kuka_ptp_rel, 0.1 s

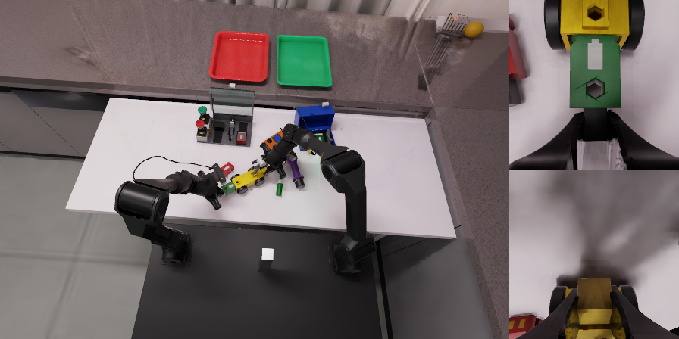R joints 29 127 -85 32 59 71, 309 1 32, -24 40 -88, -86 -52 0, 22. L joints -13 86 -21 -67 24 107, 206 170 33, 23 -39 -89, -85 -52 1, 16. Camera -179 37 995, 46 0 -89, 5 -100 2

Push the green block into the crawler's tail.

R: GRIP(0.0)
L: PTP_REL {A1 -0.37, A2 0.13, A3 -0.23, A4 0.22, A5 -0.16, A6 -0.87}
L: GRIP(0.0)
